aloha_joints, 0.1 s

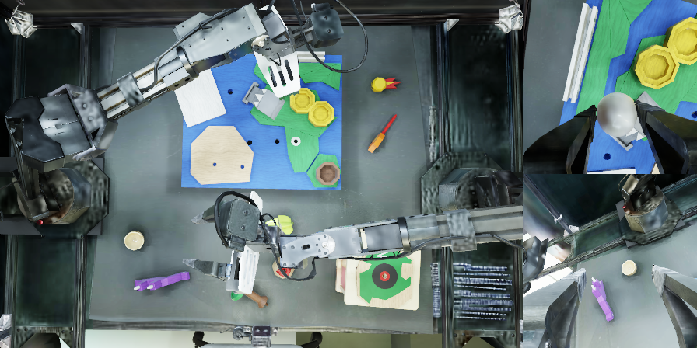R joints 9 5 12 -85 8 112, -72 107 275, -3 95 -31, 92 -10 -39, 59. L joints 26 35 -41 -1 81 8, 249 -41 179, 9 -25 -96, -95 -31 -1, 33. Camera 6 -14 861, 5 2 -100, 0 -100 -2
[0.455, 0.606, -0.720, -0.026, 1.408, 0.134, 0.57, 0.158, 0.081, 0.207, -1.482, 0.133, 1.951, 1.00]

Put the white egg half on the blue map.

[0.408, 0.666, -0.821, -0.024, 1.437, 0.117, 0.32, 0.158, 0.081, 0.207, -1.482, 0.133, 1.951, 1.00]
